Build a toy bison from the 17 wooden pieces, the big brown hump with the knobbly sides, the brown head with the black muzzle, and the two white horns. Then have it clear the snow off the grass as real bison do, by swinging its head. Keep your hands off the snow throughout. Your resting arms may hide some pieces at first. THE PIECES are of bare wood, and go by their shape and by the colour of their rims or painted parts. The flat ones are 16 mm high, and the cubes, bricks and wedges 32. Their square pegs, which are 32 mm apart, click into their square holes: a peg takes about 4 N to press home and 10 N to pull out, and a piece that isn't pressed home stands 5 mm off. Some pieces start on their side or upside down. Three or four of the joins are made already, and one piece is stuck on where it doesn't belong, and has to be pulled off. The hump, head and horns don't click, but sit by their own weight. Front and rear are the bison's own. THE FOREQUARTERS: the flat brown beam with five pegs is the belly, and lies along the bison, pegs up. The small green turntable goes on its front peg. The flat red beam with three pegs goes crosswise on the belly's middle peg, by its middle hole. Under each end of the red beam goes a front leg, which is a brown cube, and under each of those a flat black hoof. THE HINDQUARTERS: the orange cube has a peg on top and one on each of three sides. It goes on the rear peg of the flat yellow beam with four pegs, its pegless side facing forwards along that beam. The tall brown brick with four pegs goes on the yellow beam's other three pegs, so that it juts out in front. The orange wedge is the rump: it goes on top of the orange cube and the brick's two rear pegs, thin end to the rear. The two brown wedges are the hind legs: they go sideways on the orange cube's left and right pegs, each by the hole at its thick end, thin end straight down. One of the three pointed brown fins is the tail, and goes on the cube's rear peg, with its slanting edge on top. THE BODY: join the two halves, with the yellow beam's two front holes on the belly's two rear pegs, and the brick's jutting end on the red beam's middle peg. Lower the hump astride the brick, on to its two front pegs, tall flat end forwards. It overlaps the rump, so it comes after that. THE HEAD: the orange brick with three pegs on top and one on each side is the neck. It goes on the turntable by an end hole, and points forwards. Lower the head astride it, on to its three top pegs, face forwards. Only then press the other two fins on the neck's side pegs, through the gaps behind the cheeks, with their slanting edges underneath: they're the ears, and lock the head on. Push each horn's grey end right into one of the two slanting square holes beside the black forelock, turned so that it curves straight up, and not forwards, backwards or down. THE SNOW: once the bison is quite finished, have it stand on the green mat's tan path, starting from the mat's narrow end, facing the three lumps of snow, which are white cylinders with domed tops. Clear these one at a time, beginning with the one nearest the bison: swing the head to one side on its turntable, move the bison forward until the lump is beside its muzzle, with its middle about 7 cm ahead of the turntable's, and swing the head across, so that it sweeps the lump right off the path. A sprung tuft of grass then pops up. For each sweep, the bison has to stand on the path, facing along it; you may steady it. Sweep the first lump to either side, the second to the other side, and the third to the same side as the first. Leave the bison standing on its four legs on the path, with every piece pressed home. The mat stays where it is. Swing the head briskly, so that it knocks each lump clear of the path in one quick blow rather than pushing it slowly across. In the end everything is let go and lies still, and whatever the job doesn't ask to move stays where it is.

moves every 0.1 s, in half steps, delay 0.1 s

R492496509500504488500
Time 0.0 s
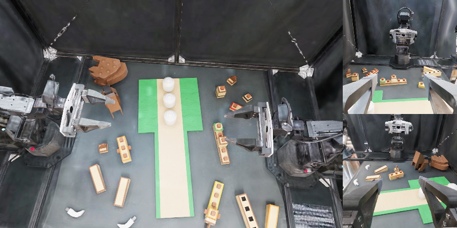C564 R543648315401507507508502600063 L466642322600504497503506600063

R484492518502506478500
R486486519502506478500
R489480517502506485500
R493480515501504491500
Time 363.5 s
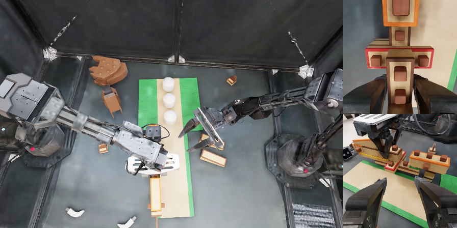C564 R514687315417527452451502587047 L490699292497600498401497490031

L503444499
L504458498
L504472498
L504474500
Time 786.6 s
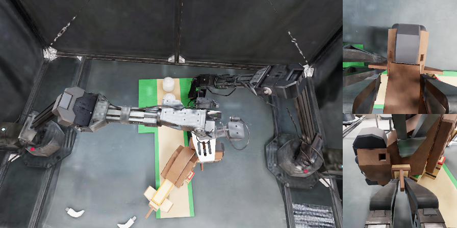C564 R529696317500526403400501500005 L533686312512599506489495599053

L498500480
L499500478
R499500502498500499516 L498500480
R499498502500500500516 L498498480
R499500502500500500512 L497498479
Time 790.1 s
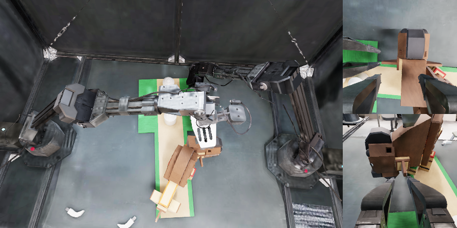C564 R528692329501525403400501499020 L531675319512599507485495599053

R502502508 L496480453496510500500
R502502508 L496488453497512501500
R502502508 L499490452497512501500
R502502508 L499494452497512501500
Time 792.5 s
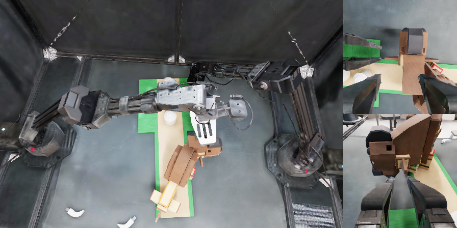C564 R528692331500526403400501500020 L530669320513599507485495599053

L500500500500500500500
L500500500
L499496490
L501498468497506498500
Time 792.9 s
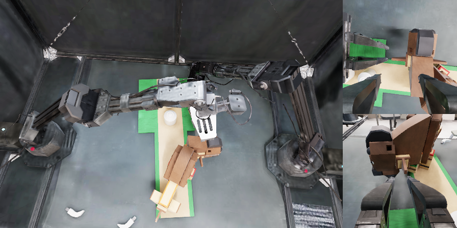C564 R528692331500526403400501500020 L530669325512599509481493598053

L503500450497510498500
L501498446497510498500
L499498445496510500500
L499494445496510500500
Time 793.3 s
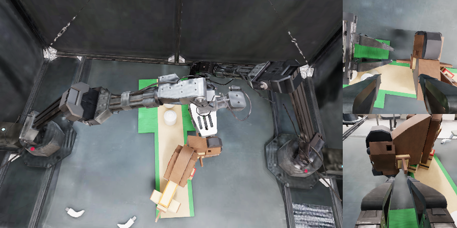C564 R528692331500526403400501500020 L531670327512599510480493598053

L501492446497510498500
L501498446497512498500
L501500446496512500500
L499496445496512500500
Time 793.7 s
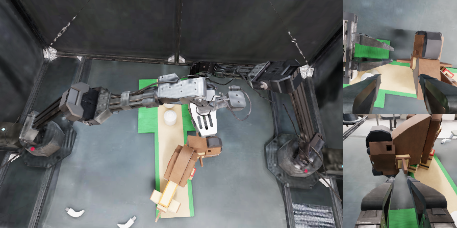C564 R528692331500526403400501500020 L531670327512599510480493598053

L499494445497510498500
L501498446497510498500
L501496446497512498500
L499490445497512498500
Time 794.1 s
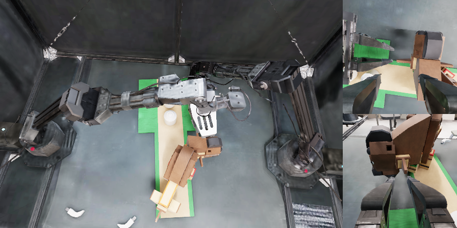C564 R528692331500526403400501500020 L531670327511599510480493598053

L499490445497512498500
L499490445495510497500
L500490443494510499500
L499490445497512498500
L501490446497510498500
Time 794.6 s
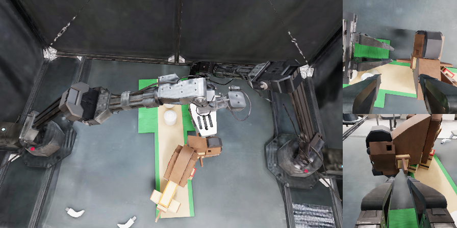C564 R528692331500526403400501500020 L531670327512599510480493598053

L502498444496512500500
L502500444496512500500
L502506444496512500500
L503508446496510500500
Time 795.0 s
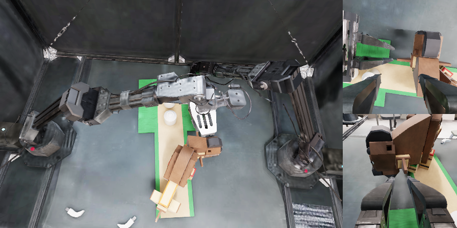C564 R528692331500526403400501500020 L530668327512599510480493598053

L501506446496512500500
L499504445496512500500
L499500445496512500500
L499490445497510498500
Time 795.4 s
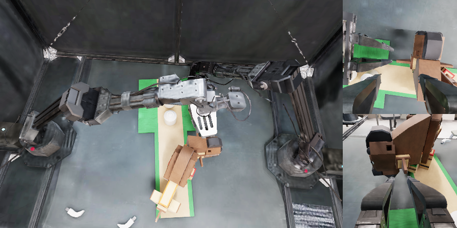C564 R528692331500526403400501500020 L531671327512599510480493598053

L499486445497510498500
L501488446495510497500
L502492444495512497500
L502496444497512498500
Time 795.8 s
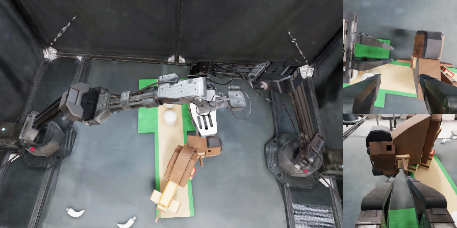C564 R528692331500526403400501500020 L531670327512599510480493598053

L499496445496512500500
L499496445496510500500
L500500500500500500500
L500500500
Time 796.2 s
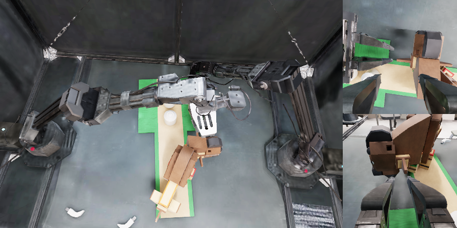C564 R528692331500526403400501500020 L530669327512599510480493598053

L499500490
L500498469497506501500
L502492452497510498500
L502496447497510498500
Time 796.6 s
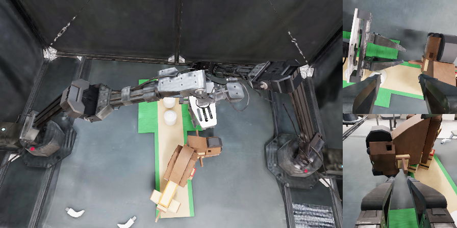C564 R528692331500526403400501500020 L530669333511599512476491597053

L505502458498508499500
L500502481499504502500
L500502493500502500500
L504508486
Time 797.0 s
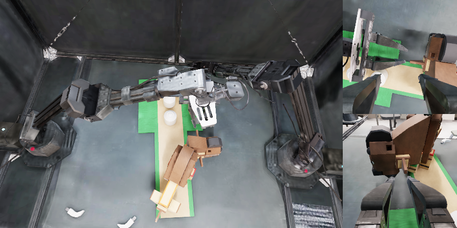C564 R528692331500526403400501500020 L530669335510599513475490596053

L505506470497506501500
L503500457496508500500
L505502451496510500500
L506506449496510500500
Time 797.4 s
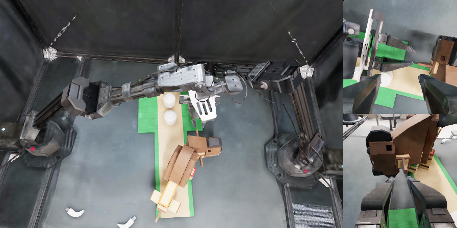C564 R529692331500526403400501500020 L529669339510599514472489595053

L505506451496510500500
L504506448496510500500
L503500450496510500500
L503496450496510500500
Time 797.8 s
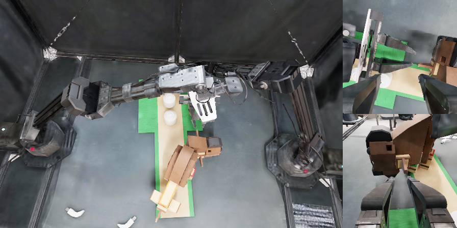C564 R529692331500526403400501500020 L530671339509599514472489595053

L503492450497510498500
L506494449497510498500
L506496449497510498500
L505496451497510498500
L505498451497510498500
L505498451496510500500
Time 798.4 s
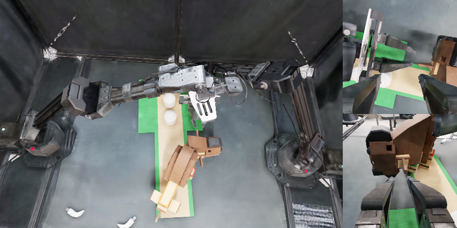C564 R529692331500526403400501500020 L529671339509599514472489595053

L503494450496510500500
L500500500500500500500
L500500500
L501500494
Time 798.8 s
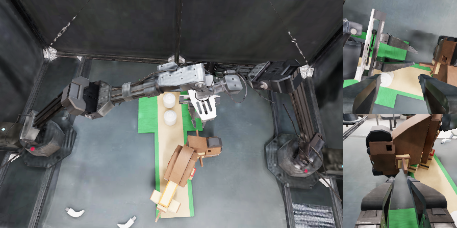C564 R529692331500526403400501501020 L529670340509598515471489595052

L503502480
R499500494 L505506477
R499500494 L506508475
R499500494 L506508475
R499500494 L506508475
R500500496 L506508475
L505508473
R499500494 L507508474
R499500494 L506508475
R498500496 L506508475
R498500496 L506508475
R499500494 L506510475
L506508475
R498500496 L506508475
R499500494 L504508472497506501500
L497502460498512503500
L485494446499520506500
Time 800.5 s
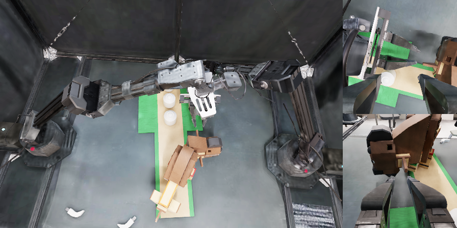C564 R529692332499526403400501501020 L528669342509598515470488595052

L470478427497530508500
L456462404496538510500
R501500506 L442454386497548512500
R503500511 L426452362496558514500
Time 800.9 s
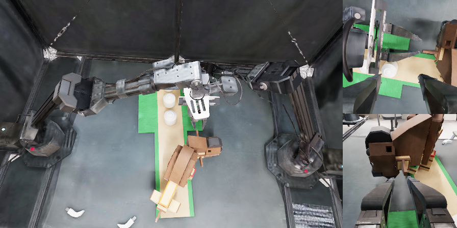C564 R528692330502526403400501499020 L523667338504599515482486597052

R503498511 L409450351494564517500
R502498508 L390452351493566519500
R502500508 L372456361493570522500
R501500506 L355462369494574525500
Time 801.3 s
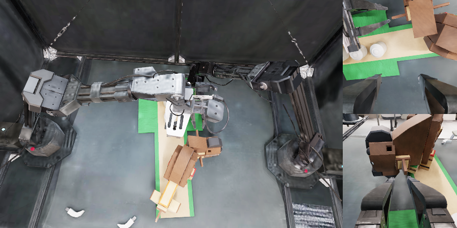C564 R528692330501526403400501499020 L510660323498599514511487598052

R501498506 L340468379493576526500
R501498506 L327476392492576528500
R501498506 L319484408492578528500
R500500504 L313494426491578530500
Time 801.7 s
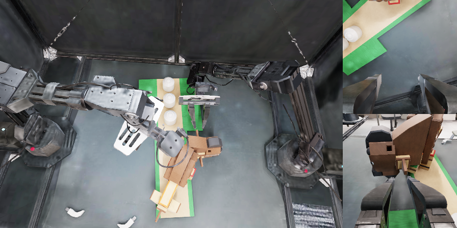C564 R528692330501526403400501499020 L481653307487598515555494583052

R500500504 L311504443493576531500
L313514459493574531500
L320522475493574533500
L328528489493572533500
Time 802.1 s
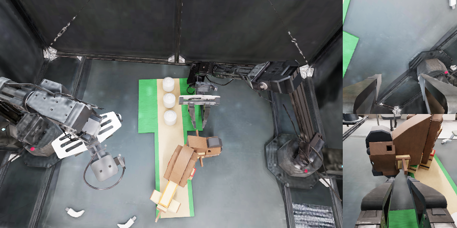C564 R528692330501526403400501500020 L450652302479596519584507554052

L339534501494566532500
L353538509495562530500
L368542514495558530500
L384542515497552531500
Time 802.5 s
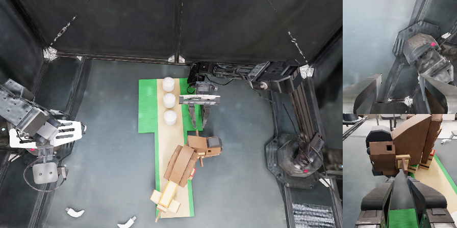C564 R528692331500526403400501500020 L423656305474593525595521522052

L403538515497546527500
L421534514499540525500
L439528507499534521500
L458522500498524518500
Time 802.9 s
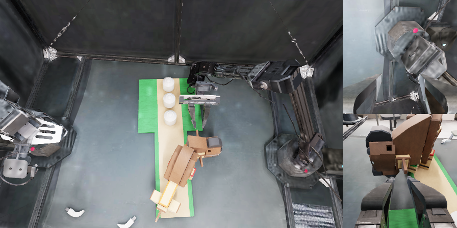C564 R528692331500526403400501500020 L408661310470591529595530502052

L474514493500518514500
L484510488501514513500
L488510485501512513500
L488508485500512512500
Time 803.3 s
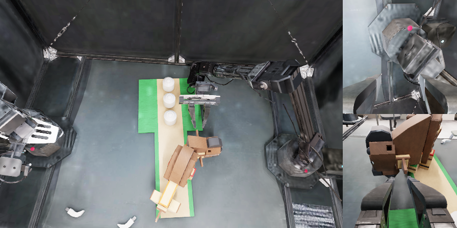C564 R528692331500526403400501500020 L406663311470591530595532498052

L488508485500512512500
L488508485500512512500
L488508485501512513500
L488508485501512513500
L488508485501512513500
L490510486500512512500
L490510486500512512500
L493506489501508510500
L493506489502508508500
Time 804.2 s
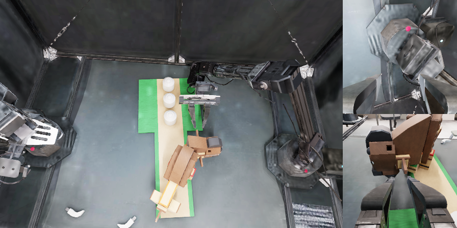C564 R528692331500526403400501500020 L405663311469590530594534496052

L492506490500508507500
L494504491500508507500
L494504491500506507500
L494506491500506507500
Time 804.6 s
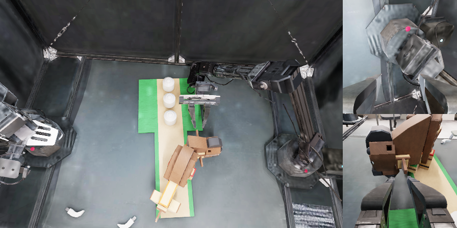C564 R528692331500526403400501500020 L405663310469590531594534496052

L494504491500506507500
L494504491500506507500
L494506491500506507500
L494506491500506507500
L494506491500506507500
L494504491500506507500
L494506491500506507500
L495504492501506506500
L494504494501506506500
L495504492500506504500
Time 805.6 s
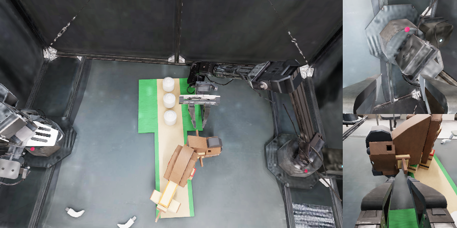C564 R528692331500526403400501500020 L405663310468590531594535495052

L497504493501504506500
L496504495500504504500
L496502495500504504500
L496502495500504504500
L496502495500504504500
L496502495500504504500
L496502495500504504500
L494502494500504504500
L497502493
L498502496
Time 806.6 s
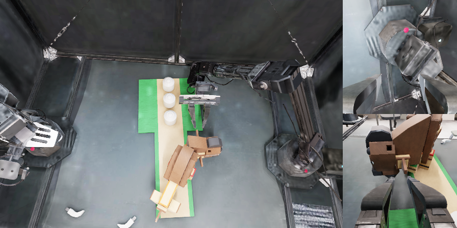C564 R528692331500526403400501500020 L404664310467589531593536494052

hold
hold
hold
R519496484500494500480 L520512479497508501500
R536494468501488498480 L544524464493514496500
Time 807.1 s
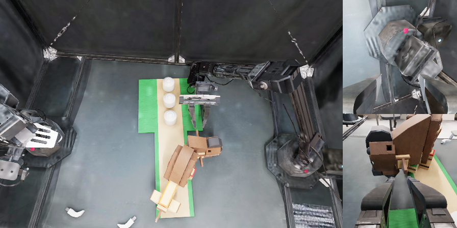C564 R529693331501526403400502500014 L404664309467589531593537493052

R547490454503484499492 L558528452491516492500
R551484449503482499500 L565526449489516491500
R534488453503488499500 L566524447489514491500
R520490461 L569524446489514491500
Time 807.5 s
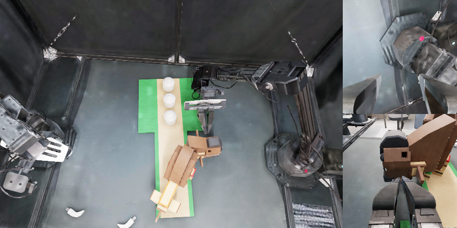C564 R536692324508526404400504492000 L413669301472591530592534483052

R512494465501512503500 L569522446489512491500
R513494468502526504500 L567520445489512491500
R512494470502534504500 L567520445489512491495
R510494473502538504500 L567520445489512491495
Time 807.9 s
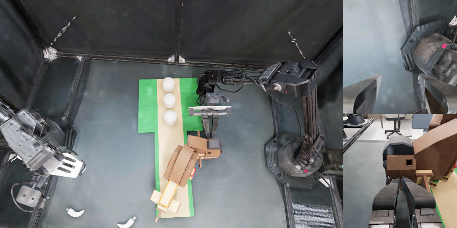C564 R538692318501526404400504500000 L424674293476593527592531475051

R510496473501538503500 L567520445489512491500
R508496472501538503500 L570520445490512489500
R504498482501524503500 L570520445490512489500
R503498488499510502500 L568518444491512492500
